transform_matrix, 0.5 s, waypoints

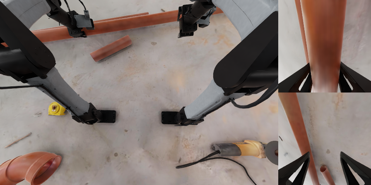R 471 -209 135, 36 6 -93, -92 -14 -37, 77. L 495 338 82, 39 -4 -92, -91 -20 -37, 52. Camera 56 -5 549, 16 1 -99, 2 -100 -1
right matrix: 0.149 -0.921 0.361 0.471 -0.989 -0.138 0.057 -0.209 -0.003 -0.365 -0.931 0.135; gripper: 0.077
left matrix: 0.169 -0.907 0.387 0.495 -0.979 -0.198 -0.037 0.338 0.110 -0.372 -0.921 0.082; gripper: 0.052

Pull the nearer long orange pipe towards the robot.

right matrix: 0.150 -0.921 0.360 0.471 -0.989 -0.139 0.057 -0.209 -0.003 -0.365 -0.931 0.135; gripper: 0.076
left matrix: 0.132 -0.909 0.395 0.541 -0.972 -0.196 -0.127 0.136 0.193 -0.367 -0.910 0.075; gripper: 0.012
